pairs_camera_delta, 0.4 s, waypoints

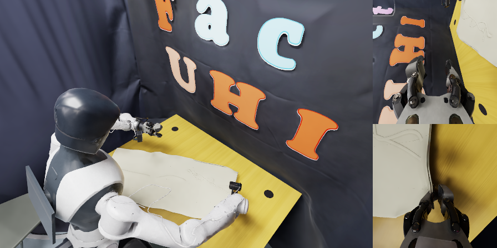R 282 478 1321, 15 34 93, 97 15 -21, 8. L -165 52 1423, 94 28 -22, -7 75 66, 48. Camera 1264, -1 -77 -64

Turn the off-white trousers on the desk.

R: position x=+0 y=+11 z=+11 rotation rx=-0.4 ry=-0.5 rz=-0.6 grip=-8 | L: position x=+0 y=+0 z=+0 grip=+1
